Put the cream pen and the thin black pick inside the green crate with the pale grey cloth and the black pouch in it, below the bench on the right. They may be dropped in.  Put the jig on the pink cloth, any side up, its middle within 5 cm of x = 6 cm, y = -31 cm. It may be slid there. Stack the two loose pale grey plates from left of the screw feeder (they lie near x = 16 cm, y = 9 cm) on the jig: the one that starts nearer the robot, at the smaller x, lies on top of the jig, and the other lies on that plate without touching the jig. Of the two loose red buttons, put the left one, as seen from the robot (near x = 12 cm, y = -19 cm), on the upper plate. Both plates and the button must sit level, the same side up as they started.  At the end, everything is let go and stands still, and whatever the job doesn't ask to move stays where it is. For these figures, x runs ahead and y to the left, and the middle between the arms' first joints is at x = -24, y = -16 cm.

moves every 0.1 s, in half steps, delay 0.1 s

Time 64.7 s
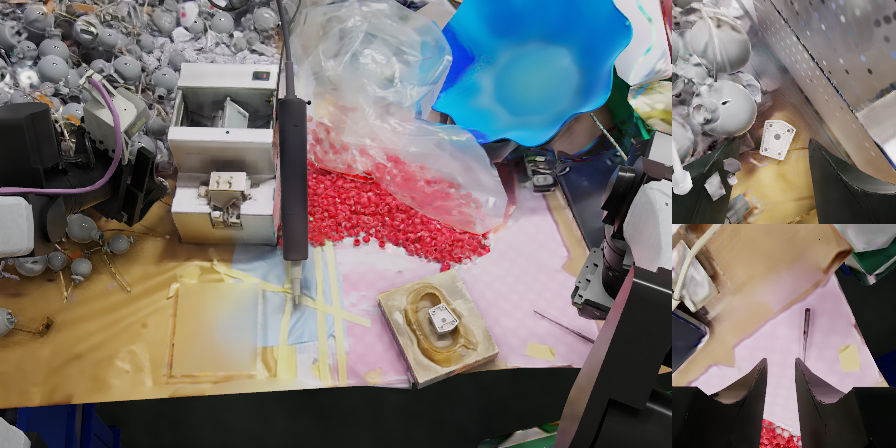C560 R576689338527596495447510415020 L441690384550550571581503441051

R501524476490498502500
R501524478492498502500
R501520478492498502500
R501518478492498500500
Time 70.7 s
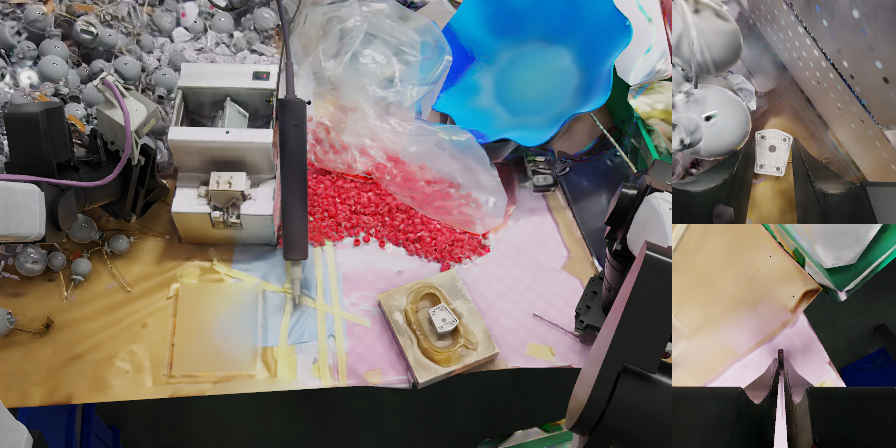C560 R576697331523596483448498415003 L443696385552555565579497439026

R537406484529482487500 L487412477522492503500
R538432450517474489500 L487408481524490503500
R523466443506472496500 L487430487520490503500
R517488435498468498500 L491444480514488501500
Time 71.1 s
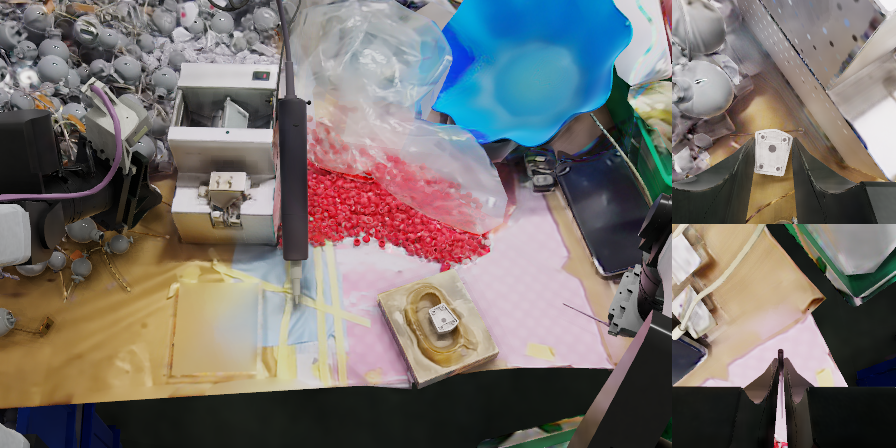C560 R583686327530595497452512413003 L442689379550553568580500440026

R515494433498462496500 L493450474512486501500
R511494435498466496500 L495450476512486501500
R515498435498464494500 L497448478514486501500
R519506435498462494500 L499454472514484499500
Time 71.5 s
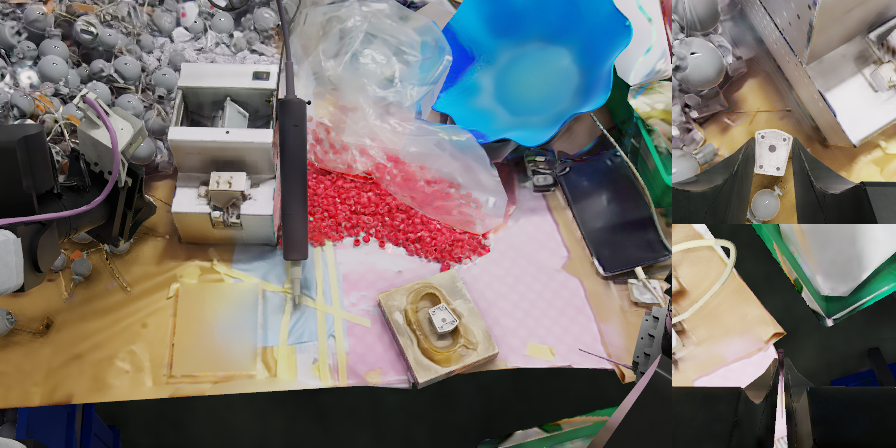C560 R586687317531595499463511408003 L442686373546553571583502444026

R513508441496466496500 L499460476512486499500
R513512441494462494500 L501462470512486499500
R517516441496460492500 L500466464512484497500
R517518433494462492500 L506470454512484497500
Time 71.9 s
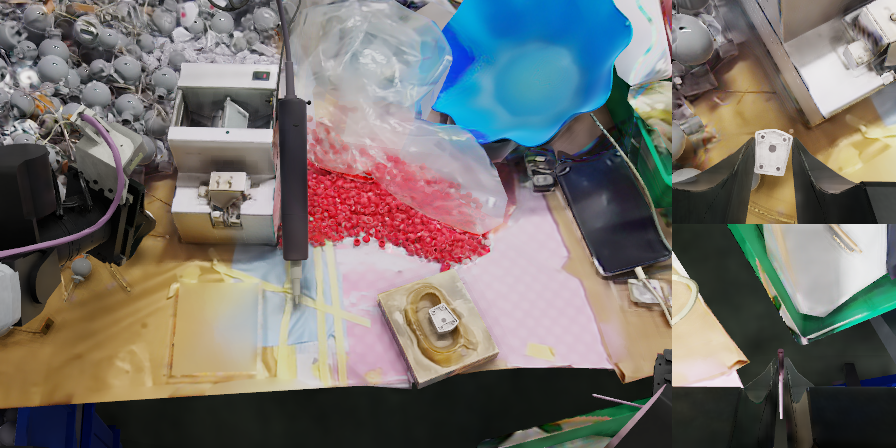C560 R590691309533595500474509404003 L443685367543553573585502448026

R515516433492462492500 L508474454512484497500
R511514443492462492500 L518480451512488495500
R510516449492464492500 L526486451512492495500
R506518460494468492500 L544486458512502495500
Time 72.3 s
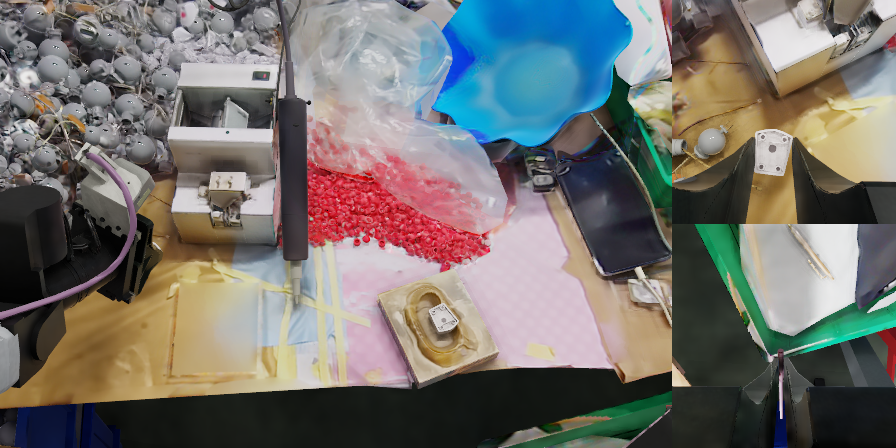C560 R594697296536593501490505401003 L447685355541552575587502451026

R502520466496474494500 L559484469512512495500
R499508478498480496500 L541478488510508496500
R499506484498484496500 L548474496510514496500
R503508488500486494500 L562468499512520495500
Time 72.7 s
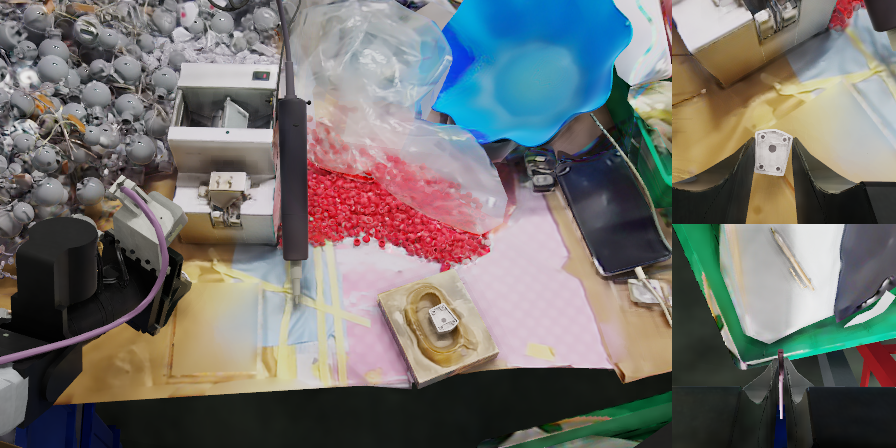C560 R594701291537593501500502400003 L456687347547552571582502443026

R501508488500488496500 L562466503512522495500
R497512488500490498500 L569458509514524495500
R500514492500490498500 L579446516516526493500
R498514492500490500500 L583438520520528491500
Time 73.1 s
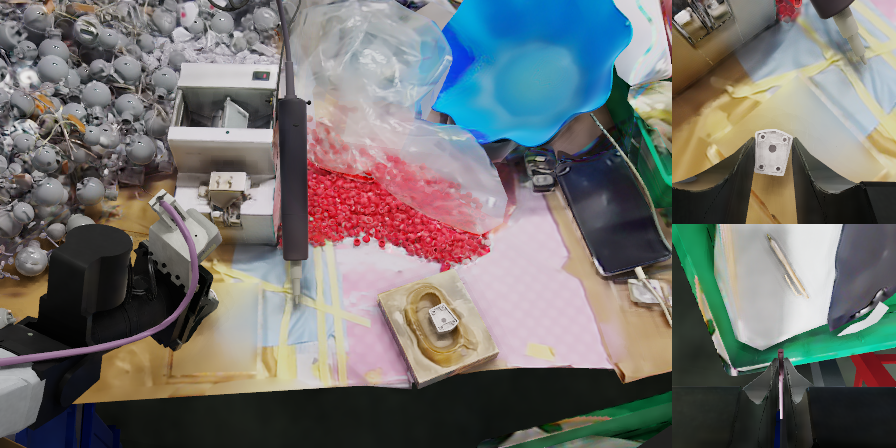C560 R595703289540592502504501400003 L465690343556556562574501433026

R494516492500492502500 L587436522519528489500
R496514494500492500500 L595438517518530491500
R496514494500494500500 L597440515518530491500
R496514494500494500500 L599436515517528489500
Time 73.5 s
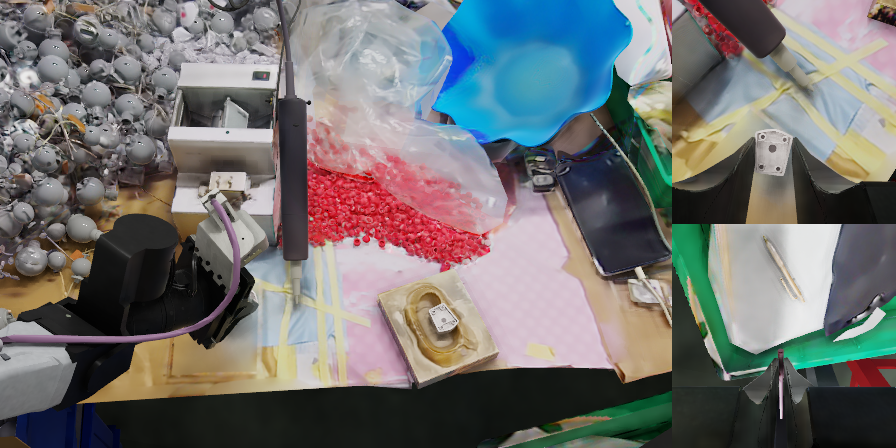C560 R596706288540592502506500400003 L478688342565556552563501422026

R494514496 L601436515517526487500
R494512496 L601436515515524487500
R494512498 L603436513515520487500
R496510498 L603436513513518485500
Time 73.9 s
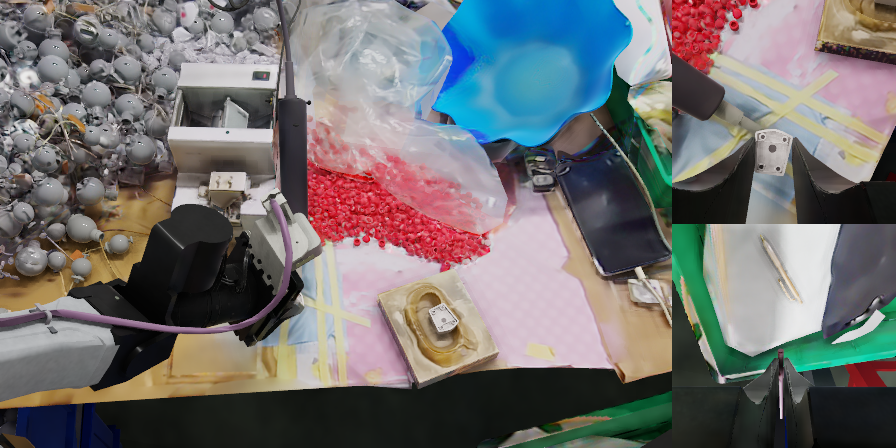C560 R595709287541591502507499400004 L492687340571555543551501414026

R496508498 L589438516513512485500
R496508498 L589436520513506485500
R496510500 L595434517511502483500
R494508500 L575436520511498483500
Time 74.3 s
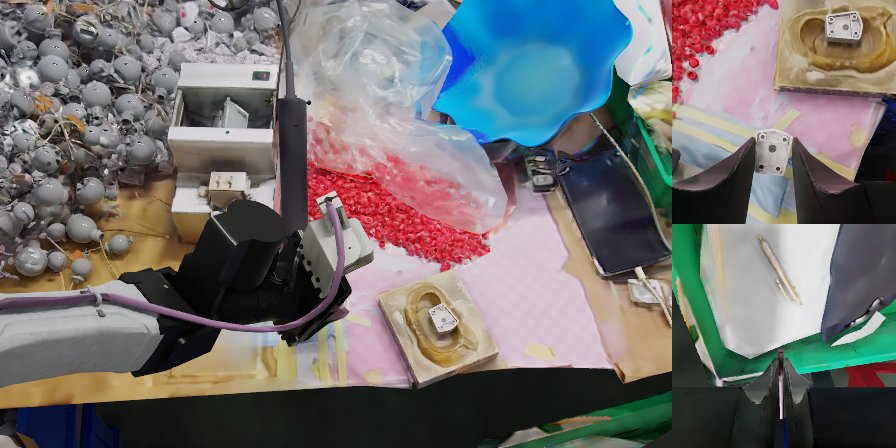C560 R595711286541591502507499400004 L505685338576555536542501409026

R494504500 L569438521509494484500
R496498502 L573438520509492484500
R498498502 L583436518509492484500
R498496502 L581436516509492484500
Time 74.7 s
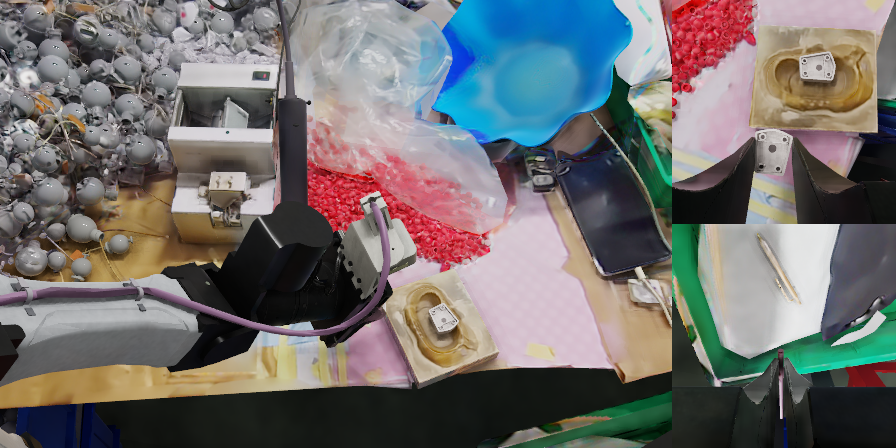C560 R595712286540592502507499400004 L515683337577554535540501409026

R498498502 L573440518507490484500
R498496502 L569444517507488484500
R500496502 L563450515505488486500
R500496502 L559454513505488486500
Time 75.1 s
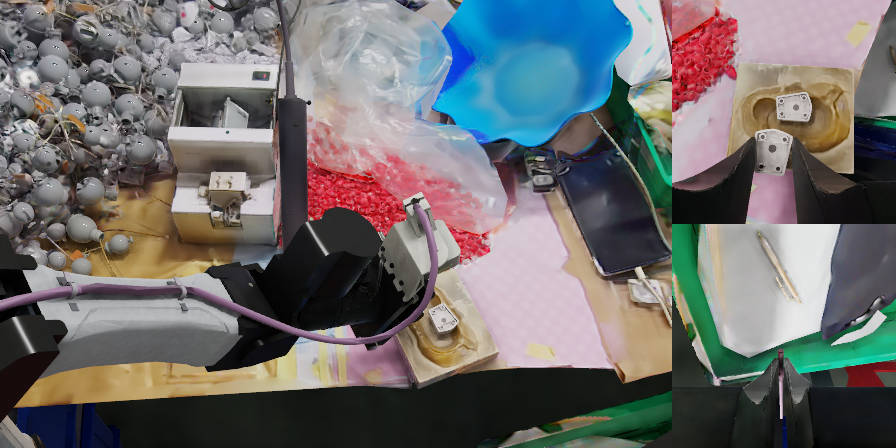C560 R595712286540592502508499400004 L524682336577552535541501409026

R502496502 L553458515505490486500
R502496502 L549464516503490488500
R504496502 L543466516503490488500
R502496502 L539468516505492488500
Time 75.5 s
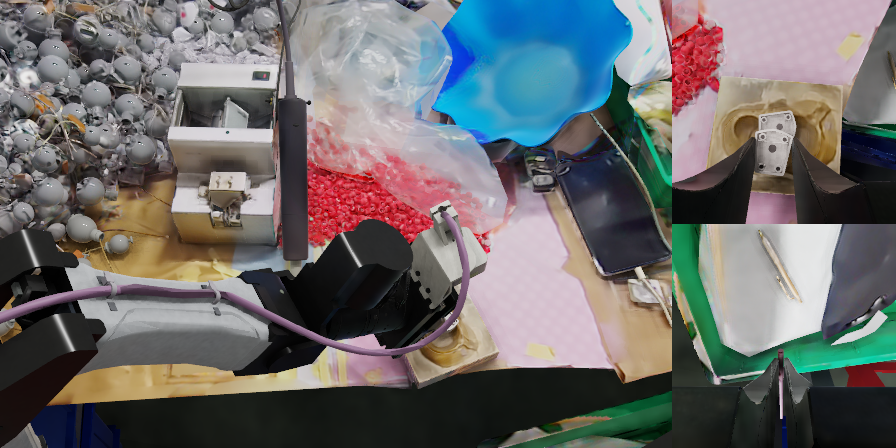C560 R594712286540592503508499400004 L530684335576554537543500410026

L531470516505492490500
L527470519505494490500
L527460521505494488500
L527460521505494486500
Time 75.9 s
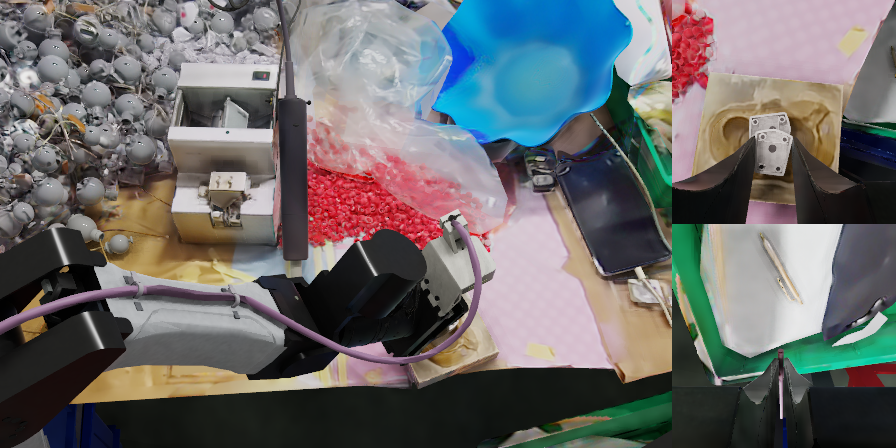C560 R595712286540591503508500400004 L531688334574556537545500411026

L525462519505496488500
L525462519507496488500
L525464519507496488500
L523470517505496490500
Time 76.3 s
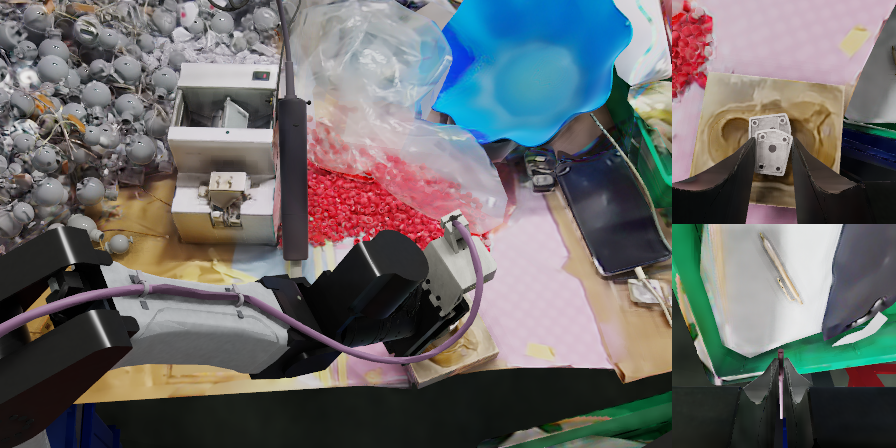C560 R595712286540591503508500400004 L531689335574557537545499411026

L521470517505496490500
L521470517505496490500
L519470515505496490500
L519470515505496490500
L519470515505496490500
L519470515505496490500
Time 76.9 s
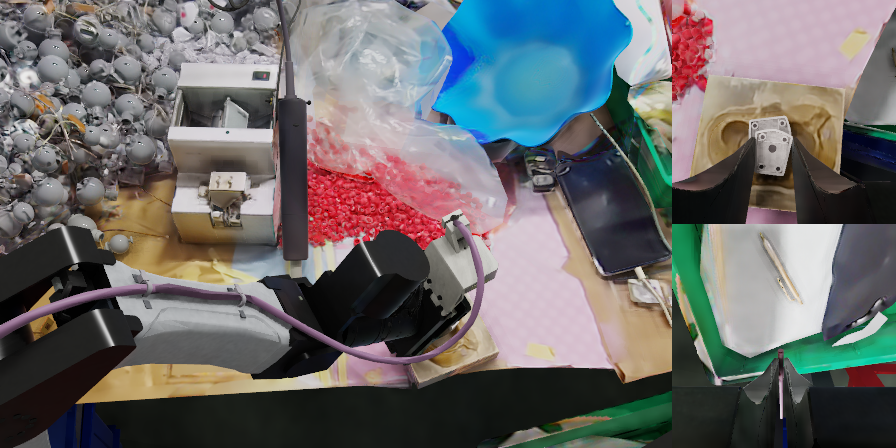C560 R595712286540591503508500400004 L532689335574556537545499411026

L517470513504496492500
L515470511504498492500
L510476507504500494500
L504484504
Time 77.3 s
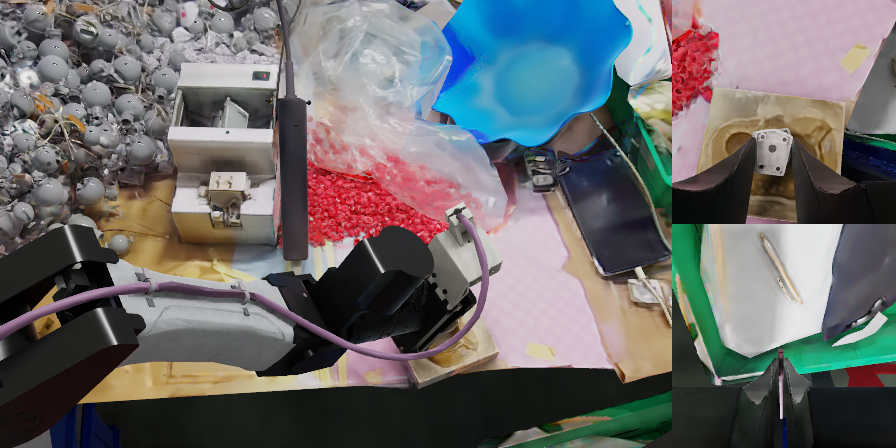C560 R595712286540591503508500400004 L534687336575554539547499412026

L502488502
L502488502
L502490502
L500490502
L500492502
L500492502
L500492502
L500492500
L500492500
L500492500
hold
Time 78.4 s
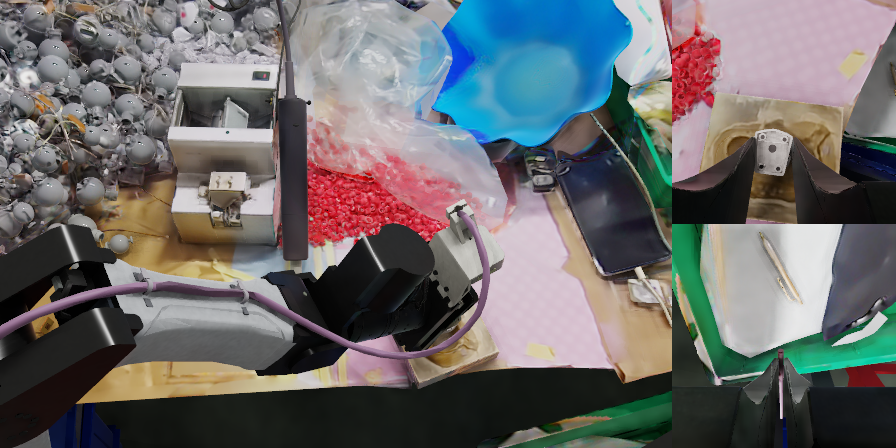C560 R595712286540591503508500400004 L534686337575553539547499412026

hold
hold
hold
R500500500500498500527 L500510500
R500500500500498500527 L498518500498500502500
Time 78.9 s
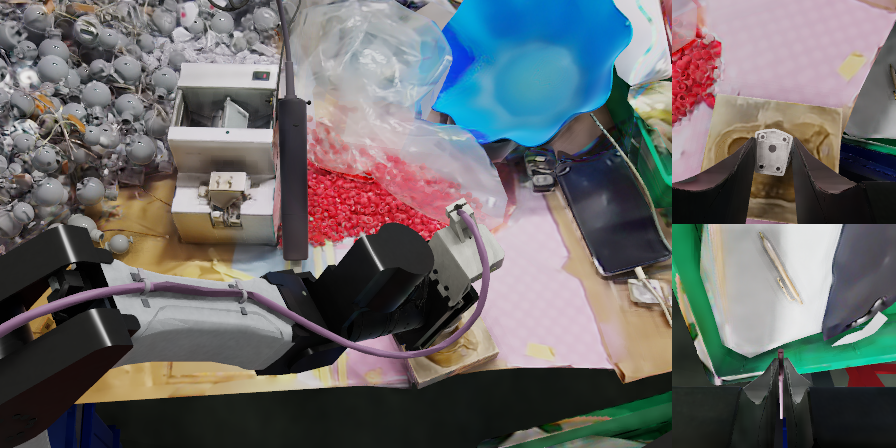C560 R595712286540591503508500400008 L534685337576552539547499412026

R502500500500498500517 L496528498
L494540496496500506500
R500486504 L492542494494500508500
R500472508500496500500 L490546493495500510500
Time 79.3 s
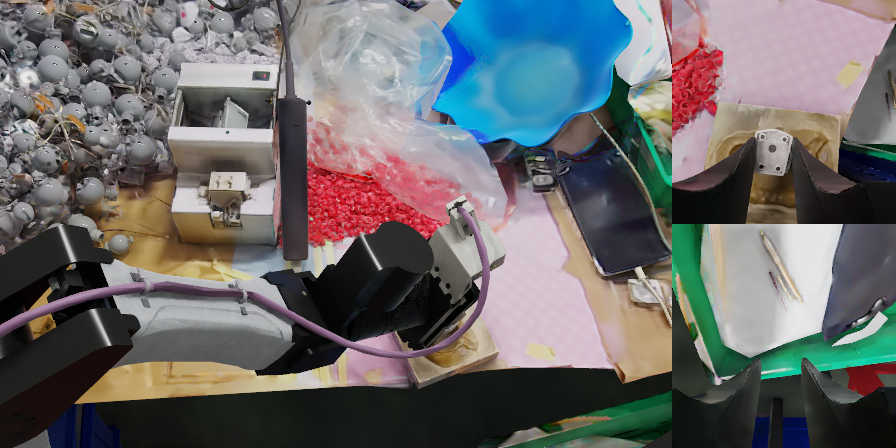C560 R595712286540592503508500400030 L535684337577550540547500411026

R502450532502486496500 L490546493495500510500
R511434560505478490500 L490546495495500510500
R515442559505480488500 L488546495495500510500
R507448562505480488495 L488546495495500510520
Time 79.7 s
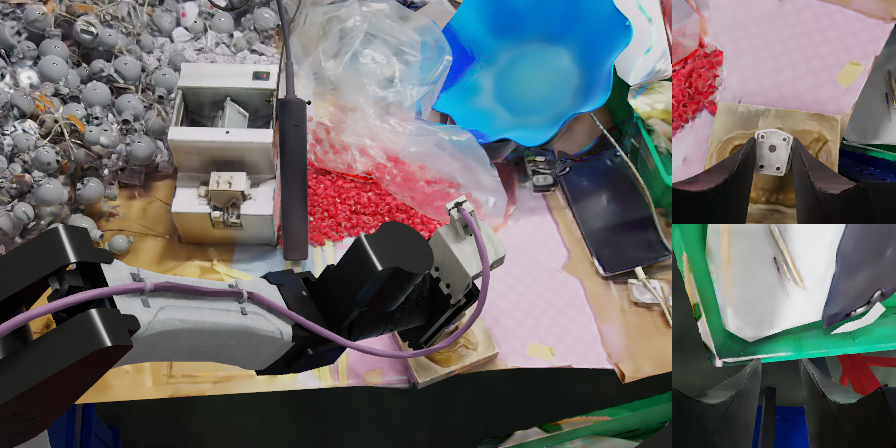C560 R591706290538592505516499401030 L535684337577550540547500411026

R491452567504476492495 L490538495494500508520
R497460554504482492494 L492528494496500506513
R499458560505482490494 L492518494
R487458565505480490494 L494512496
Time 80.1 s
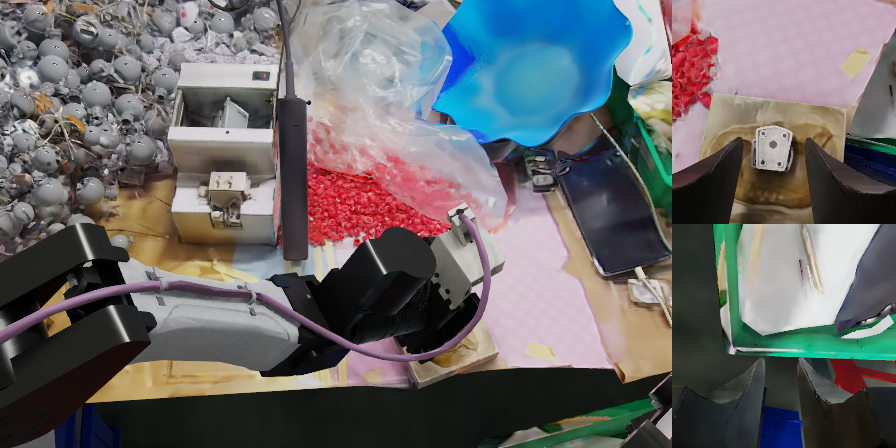C560 R588700299538592512530500405023 L535688337575553539547500412045

R493464552506484492500 L494510496
R491462555505484490500 L496480500502498496500
R483462561505480490500 L496452504504498492500
R487466553505484490500 L500448504504498490500
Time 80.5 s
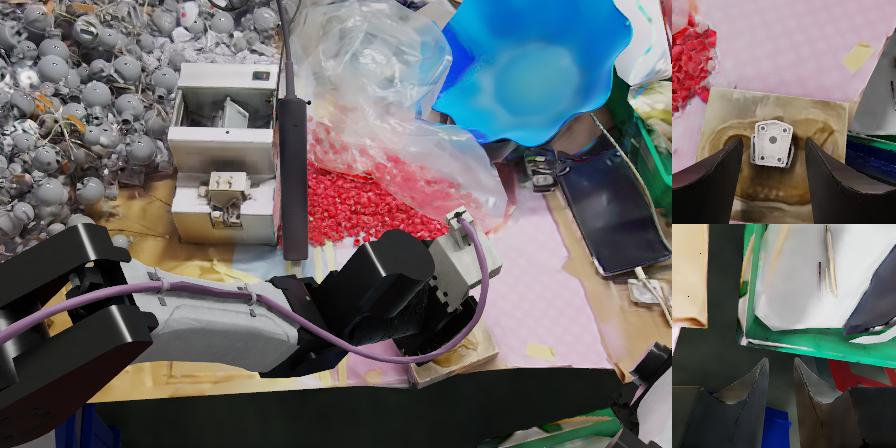C560 R583697307537591518543501410019 L534689336574554539547500412045

R489464553507486490500 L485426513505496490540
R481464555506486492500 L465412522504492492540
R482466551506486492500 L463418526504492494525
R479464557507486490500 L453422530504488496500
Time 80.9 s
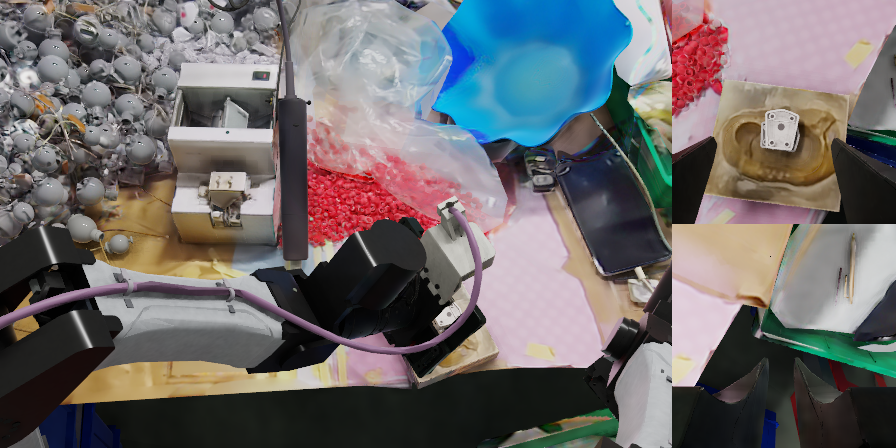C560 R578694314535590525554502416019 L530683337573555540548500413085

R471464560507482490500 L441436529500488500500
R479468553508486492500 L453444524502490498500
R479468557508488492500 L447444527502488498500
R473468563508486492500 L437452519500488504500
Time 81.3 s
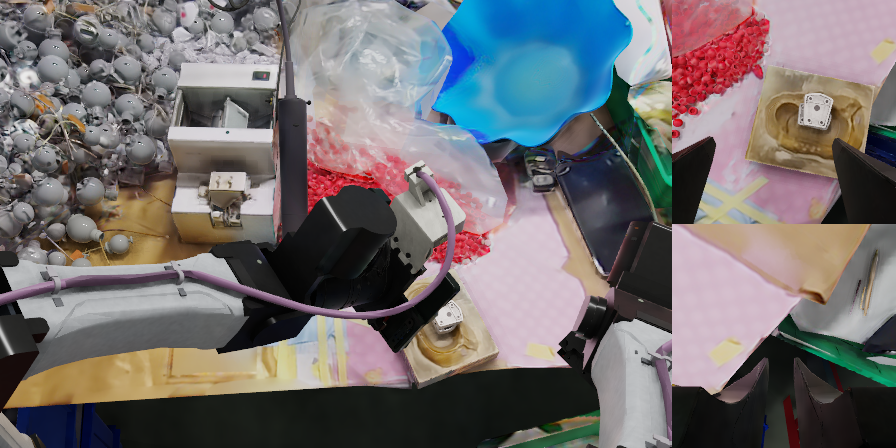C560 R571690322533589531564503423019 L522677341569558544554500416086

R473472561508488492500 L439458519500490502500
R475480563506490492500 L441452521502488500500
R475484569506492494500 L437458517500488502500
R470482584508490494500 L431462515498488502500
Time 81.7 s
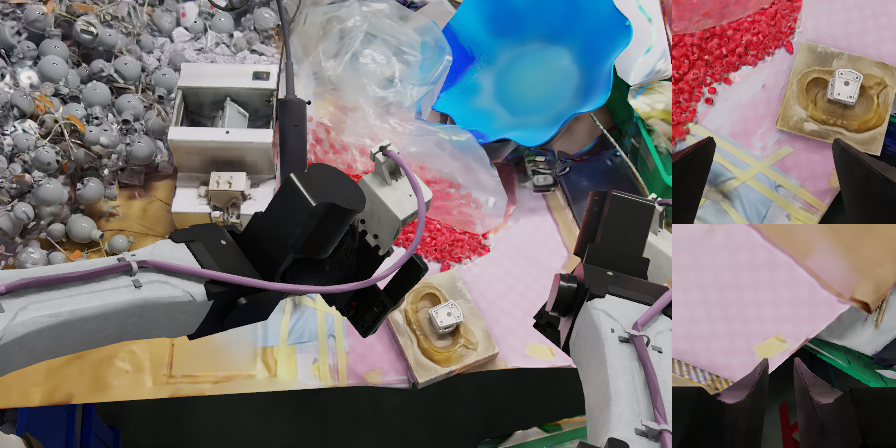C560 R565687331531587537572504431019 L511675343562563546560500420086

R466480586510490494500 L427460516500486502500
R460480584510488494500 L424462512500486502500
R456482582510488494500 L424462508500486502500
R471484564508494494500 L446468507502490498500
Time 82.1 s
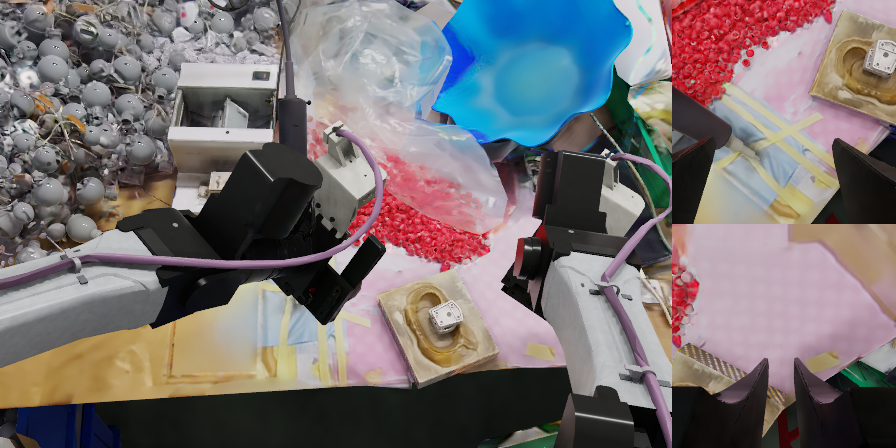C560 R557685342528586543579505439019 L498672345555568549567500425086

R467486558508494494500 L446470507502490498500
R459486560508492494500 L438474503500488502500
R445486569508488496500 L426474502498486502500
R439486569508488496500 L426470502500484500500
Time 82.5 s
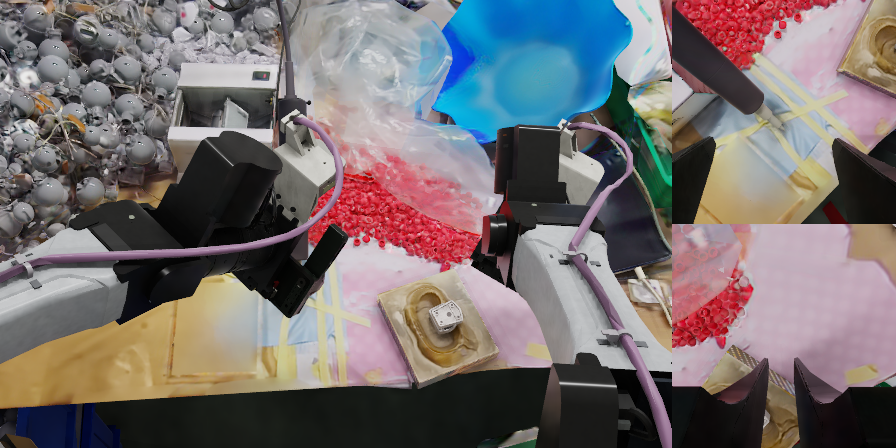C560 R550684349525585547583506445019 L489671346550571551571500430086

R437486565508488496500 L424472502498482502500
R449490553508492496500 L438478499498486500500
R446492549508492496500 L438478499498486500500
R440494549506492496500 L432478497498484502500
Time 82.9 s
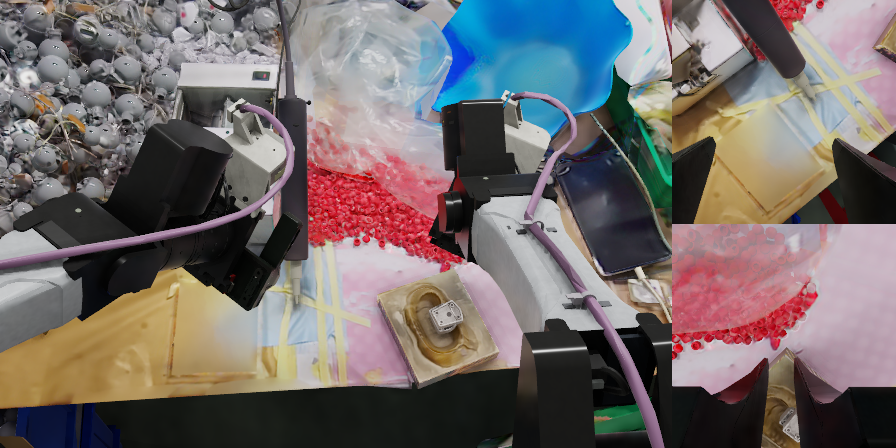C560 R537683358519583552589507456019 L476669346541575553579500438086

R456494542506496496500 L452480498500488500500
R456496538506496498500 L456480498500488500500
R456500534504496496500 L448484497496486502500
R444502537504492496500 L440480497496484502500
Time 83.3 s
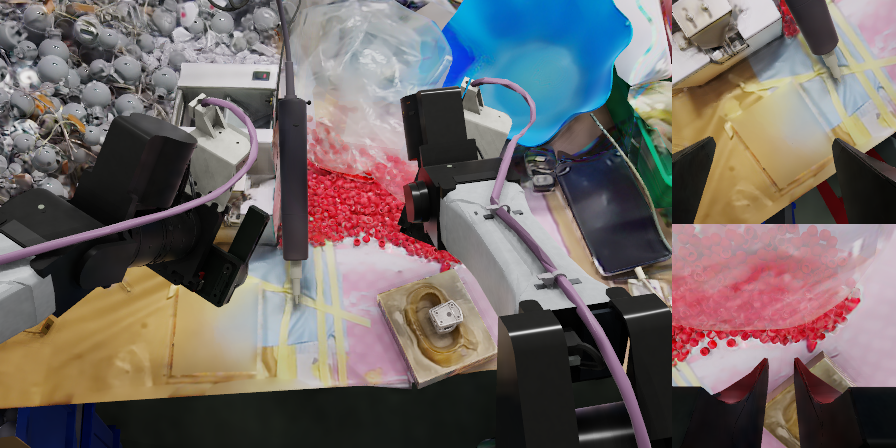C560 R528682362516583554592507462019 L467669345534578552584500445086

R442506535504492496500 L446474501498484502500
R451508528504494496500 L454470502500486500500
R455508528504496496500 L458464506500486500500
R459508528502498498500 L464458510502488498500
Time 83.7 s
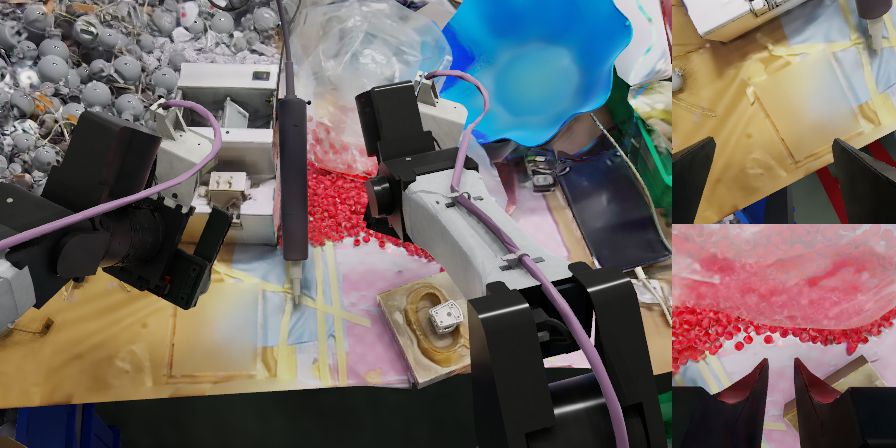C560 R519684364512583555595507469019 L456670342525584548589500454086

R461508528502498498500 L469454512504488498500
R467510524502498496500 L473456511506490498500
R469514518 L475458511504490498500
R473518515500500496500 L477458513504490498500
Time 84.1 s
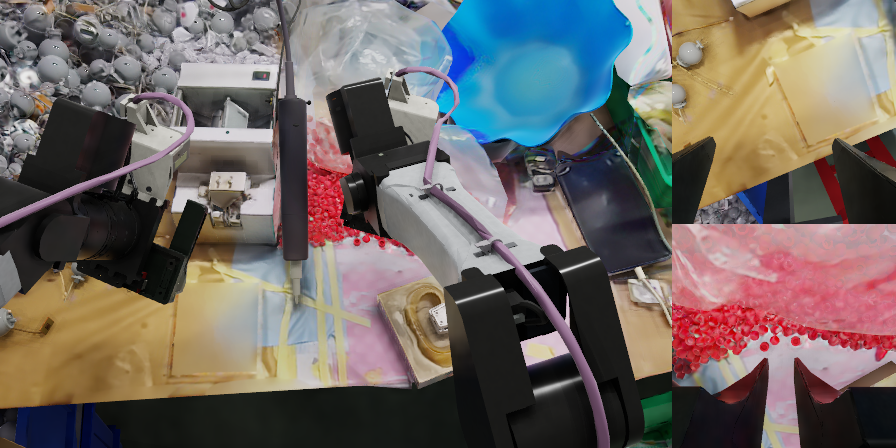C560 R512685366510583555596507473019 L450669342519587545592500461086

R477518517500500496500 L479458513506492498500
R483518517 L481464513504492498500
R485516517500502496500 L485468511504494498500
R489512517 L491468514504496496500
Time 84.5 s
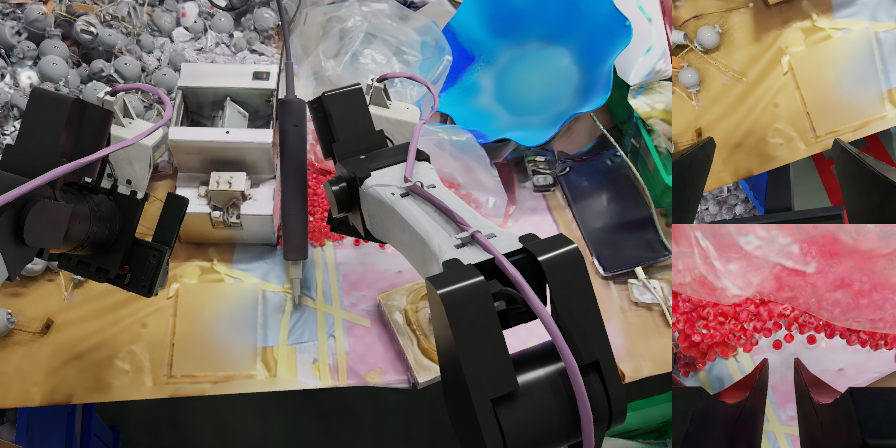C560 R508688366509584553597505476019 L446667341515589544594500466086

R491514516502504496500 L493470512504496496500
R495516514500504494500 L491470512504496498500
R495514514500504494500 L493470512506496498500
R497514514 L493470512506496498500
